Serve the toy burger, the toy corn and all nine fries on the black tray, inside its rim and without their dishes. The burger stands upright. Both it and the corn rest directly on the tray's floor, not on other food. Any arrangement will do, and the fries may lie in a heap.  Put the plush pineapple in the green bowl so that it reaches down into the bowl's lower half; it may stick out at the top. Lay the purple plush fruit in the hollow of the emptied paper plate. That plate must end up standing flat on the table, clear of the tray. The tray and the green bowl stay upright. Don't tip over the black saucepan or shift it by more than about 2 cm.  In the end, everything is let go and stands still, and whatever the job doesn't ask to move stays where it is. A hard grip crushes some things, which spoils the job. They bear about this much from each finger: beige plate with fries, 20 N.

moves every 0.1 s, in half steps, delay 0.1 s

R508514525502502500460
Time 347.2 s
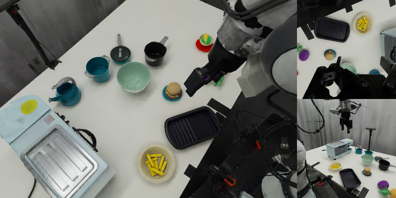C562 R533614318483598498418485445088e635536241

R517530549501504498460
R521538565501506498462
R526548580503506495472
R527552588505506495481
R528554592505506495490
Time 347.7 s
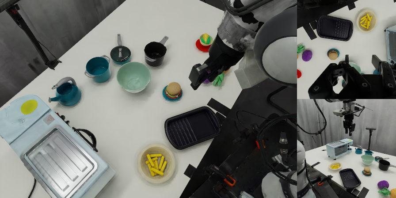C562 R535619326483599499416485448053e632535243

R520542569505502497500
R522542571505502497500
R523540575505502497500
R527544584505504495500
R522536569505502495500
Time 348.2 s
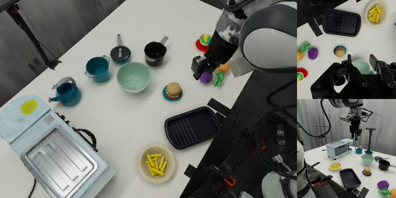C562 R540627338485599501413487452047e627533249

R521538573505502495500
R518538580505504495500
R523542589505504495500
R519534574505502495500
R520536578505502495500
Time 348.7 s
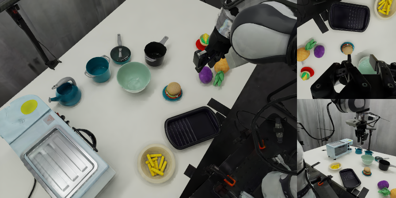C562 R544634350487599503411490456047e621533256

R519538582505502495500
R523542591505504495500
R519534576
R520536578503502495500
R519538582505502495500
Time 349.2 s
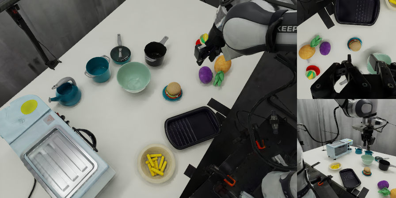C562 R548641362489599504409492459047e616533265

R523542591505504495500
R519534576505502497500
R520538579505502495500
R521538583505502495500
R523542591505504495500
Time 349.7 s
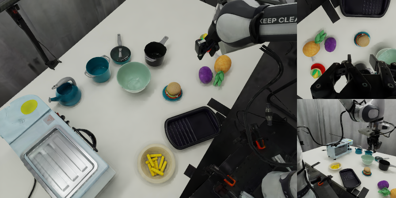C562 R552648374491599506407494463047e610534273

R519534576503502495500
R520538579503502495500
R521540583505502495500
R524544593505504495500
R519536576505502497500
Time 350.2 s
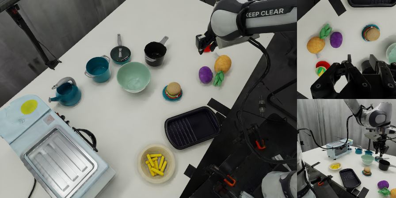C562 R556655386493599508406496467047e605538283

R520538579505502497500
R521540583505502497500
R523542591505504495500
R517534576
R518536580503502497500
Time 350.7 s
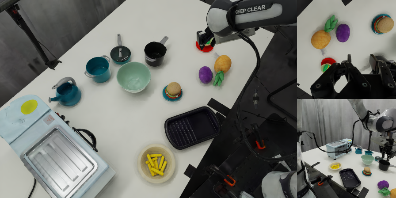C562 R560663398496599510404499470047e601542293

R519540584503502497500
R522544594503504497500
R517536576
R516538579504502499500
R515540583504504499500
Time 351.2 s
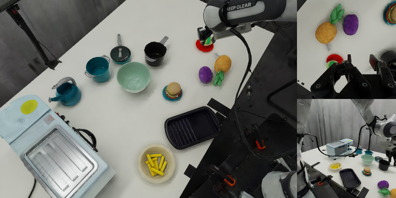C562 R565670410499599511404502474047e597549303

R517544593504504499500
R513534577
R514538579504504499500
R514542581504504499500
R517546591504506499500
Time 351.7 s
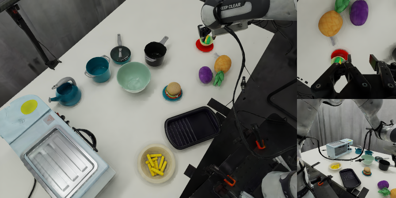C562 R569677422502599512403505477047e595557311

R513536575
R513540577502506501500
R514544579502506500500
R516548587502508500500
R511538569500506500500
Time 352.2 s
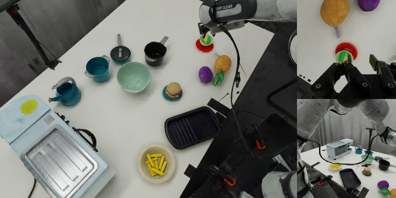C562 R573684435504599515402507480047e593567320

R513544569500508500500
R514546571500508500500
R514548573500510500500
R512544565500510500500
R509544553500508500500
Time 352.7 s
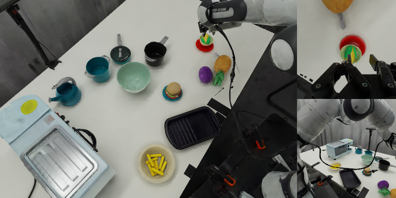C562 R577693446506599516402509483047e593579327

R505540542500506502500
R502534532500506502500
R503528526499506502500
R502522522499506502500
R501516520
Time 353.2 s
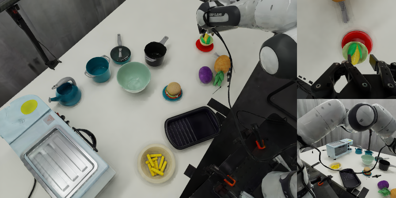C562 R579700451508598516402510485047e593589332

R501514518
R502514516
R502514514
R501512512
R498506509
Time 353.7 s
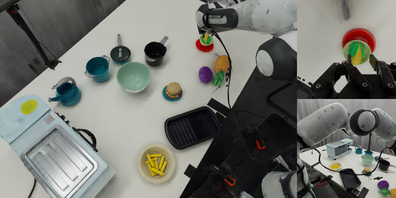C562 R579704453508598517402510486047e594593333

R498502507
R497498505
R497496503
R497496503
R499496502
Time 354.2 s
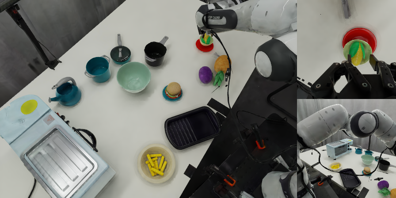C562 R579704454508598517402510486047e594595334

R498498500
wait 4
R499498502
hold
hold
hold
